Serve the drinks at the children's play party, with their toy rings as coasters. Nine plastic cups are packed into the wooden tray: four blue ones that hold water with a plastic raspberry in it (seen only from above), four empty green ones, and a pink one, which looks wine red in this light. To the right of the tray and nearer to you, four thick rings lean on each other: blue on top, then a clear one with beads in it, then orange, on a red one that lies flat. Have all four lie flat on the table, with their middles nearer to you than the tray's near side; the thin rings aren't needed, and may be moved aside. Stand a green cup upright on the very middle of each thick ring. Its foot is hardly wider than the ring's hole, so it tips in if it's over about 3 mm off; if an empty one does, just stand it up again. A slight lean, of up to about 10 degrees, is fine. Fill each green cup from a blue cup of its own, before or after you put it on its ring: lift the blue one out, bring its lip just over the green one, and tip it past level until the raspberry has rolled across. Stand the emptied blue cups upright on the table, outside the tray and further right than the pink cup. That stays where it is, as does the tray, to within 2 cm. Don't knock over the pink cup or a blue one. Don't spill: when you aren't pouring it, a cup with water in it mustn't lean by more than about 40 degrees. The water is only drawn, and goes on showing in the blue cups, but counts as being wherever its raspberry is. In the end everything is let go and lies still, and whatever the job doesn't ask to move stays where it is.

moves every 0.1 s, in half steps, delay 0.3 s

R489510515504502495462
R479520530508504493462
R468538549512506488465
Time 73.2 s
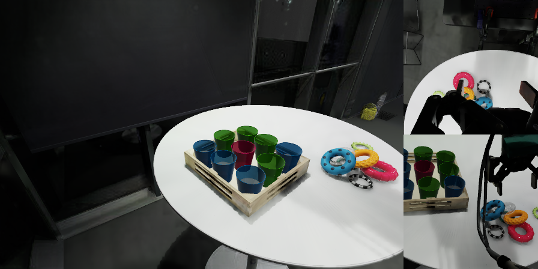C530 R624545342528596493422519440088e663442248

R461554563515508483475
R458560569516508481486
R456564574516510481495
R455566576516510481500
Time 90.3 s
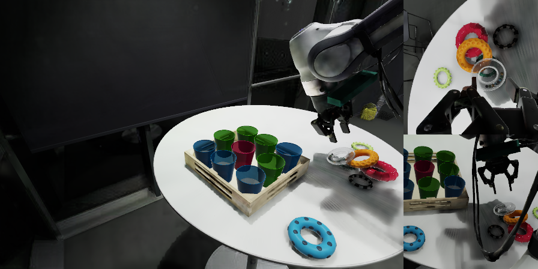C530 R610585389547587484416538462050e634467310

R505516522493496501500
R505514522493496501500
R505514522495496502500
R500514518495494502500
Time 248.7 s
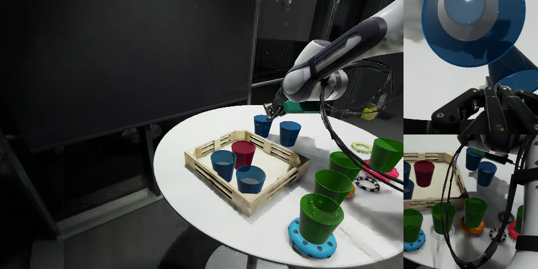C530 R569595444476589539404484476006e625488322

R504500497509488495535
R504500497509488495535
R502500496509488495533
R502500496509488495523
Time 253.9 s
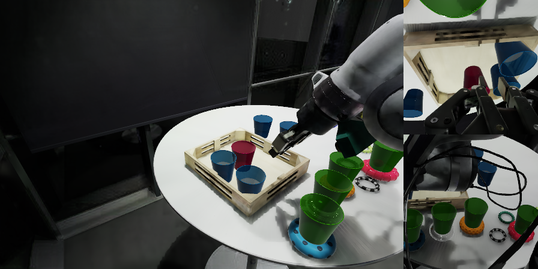C530 R546579358461586532421486440027e631451283

R480504499502504505500
R480506499502504505500
R478506500502504505500
R478508500502504505500
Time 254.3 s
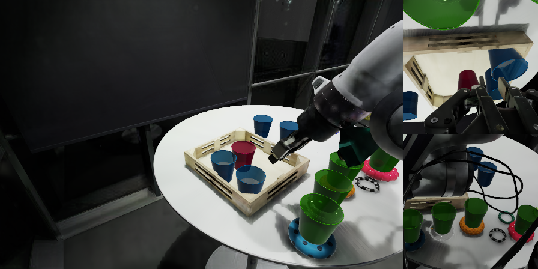C530 R545580354460586532422487439027e630451282

R480508506502506505500
R481506511502506505500
R486506515502506505500
R486506520502506505500
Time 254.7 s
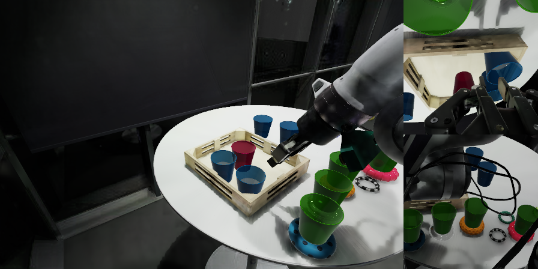C530 R544580351460586531423486438027e629451281

R488504521502506505500
R488504521502506505500
R489506519501506503500
R488504516
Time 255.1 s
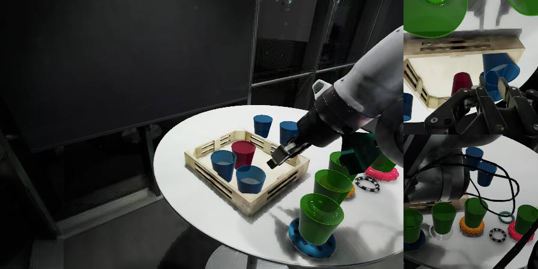C530 R544581351459586532423486438027e629451281

R488502512
R490500506
R495498502
hold
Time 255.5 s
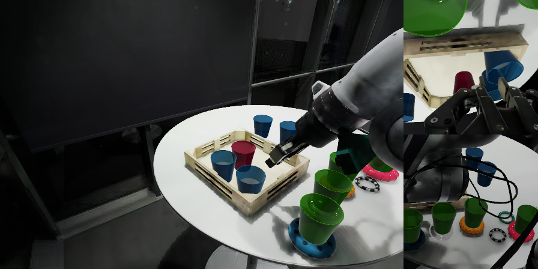C530 R543581353459585533421485440027e628452282

R504498497
R504498497
R504498497
R504498497
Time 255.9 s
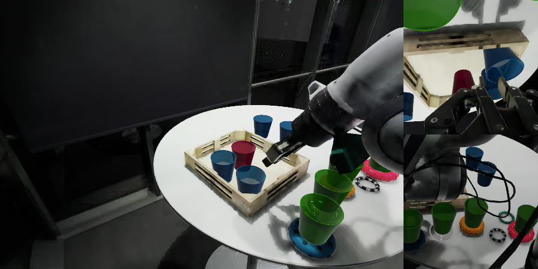C530 R542581354459585533421485440027e626452283

R504498497
R504498497
R504498497
R504498497
R489522508
R475546519
R467562527
R460572532
R459572534
R467558528
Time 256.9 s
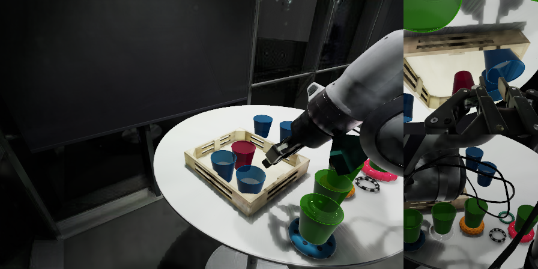C530 R541584354460586533421486440027e624454284

R474544521
R481526516
R486512511
R488506507
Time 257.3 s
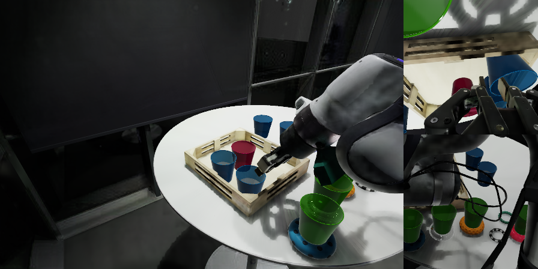C530 R538593357460586533421486441027e619459289

R488502507
R490504506
R490504506
R491506505501498503473
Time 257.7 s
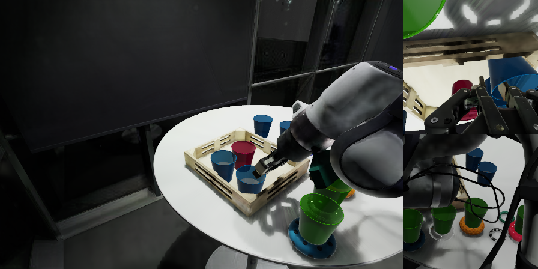C530 R537594358460586533421486441027e617461290

R494506504501498503473
R496504503501500503476
R497502501500500500486
R499502497500500500495
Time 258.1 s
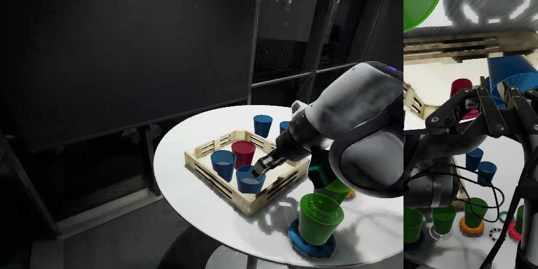C530 R536594358459585533421486440014e617461291

R499502497498500499495
R499502497498500499495
hold
hold
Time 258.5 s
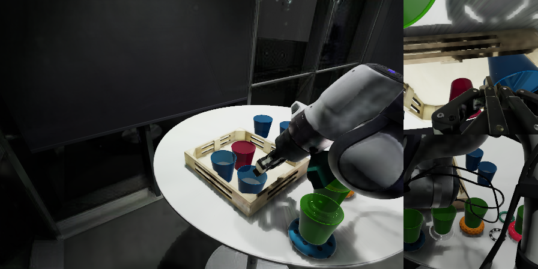C530 R536594359459585533421485440006e617461292

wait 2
R502486496
R505470494
R508442493
R511412490
R514376489
R517350488
R522376486
R525414481
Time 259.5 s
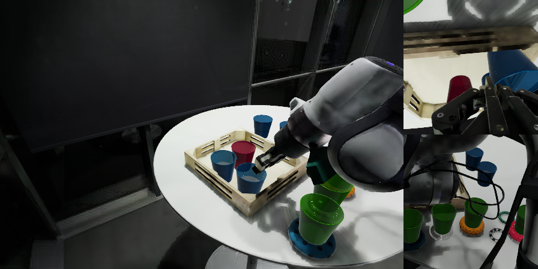C530 R535589359459585532422485439005e620459289

R527454480
R527480484
R524488487
R520486492
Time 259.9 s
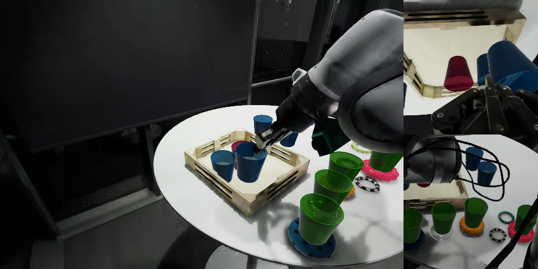C530 R534575359458585533422486439005e625453282

R513482491
R508482493
R505486494
R504494497
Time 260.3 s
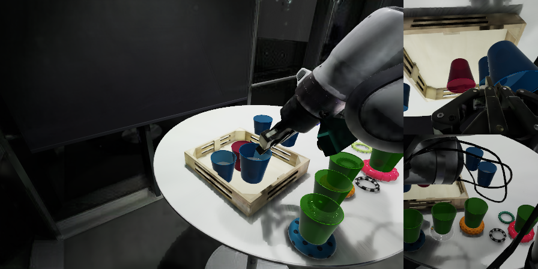C530 R537575358459585533422486440005e627451280

hold
R499504502
R498506504
R496504503
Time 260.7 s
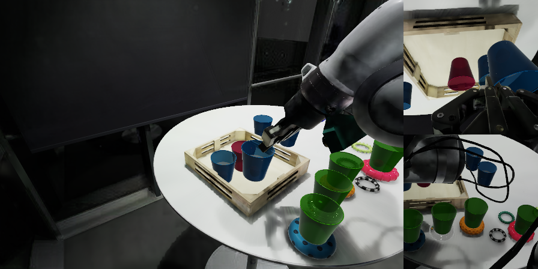C530 R538572357459585533421485440005e628450278

R496504503
R496504505
R496504505
R496504505
R496504505
R499482497496502498495
R504460491493504497495
R521432461487510494495
R535406430482512491495
R549406411480514491495
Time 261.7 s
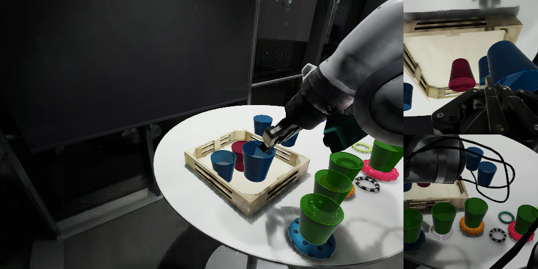C530 R538573357461586532420485441005e630449277

R561418401480512491495
R570436400482512491495
R559460424487508494495
R558470426487508494495
